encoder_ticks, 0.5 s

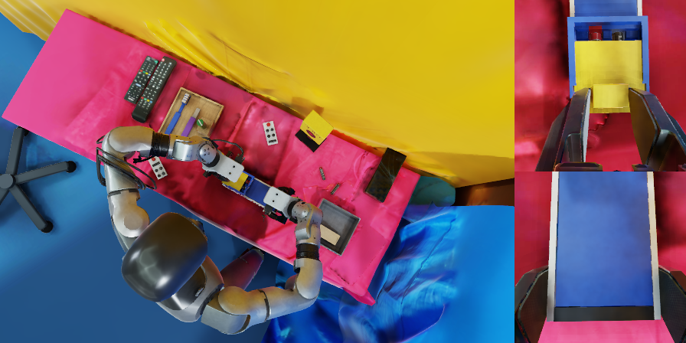R joints -60 -45 62 22 19 1 60, 266 -70 17, -11 58 -80, 99 16 -2, 66. L joints -85 68 -89 -16 -57 35 -29, 243 73 63, 2 -49 -87, -99 -12 4, 28. Camera 184 -74 1131, 11 8 -99, 62 -78 0
1363,1534,2753,2302,2264,2063,2734,66,1078,2822,1034,1863,1401,2441,1716,28

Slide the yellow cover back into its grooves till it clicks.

1363,1534,2753,2302,2264,2063,2734,26,1076,2807,1041,1865,1388,2448,1725,0
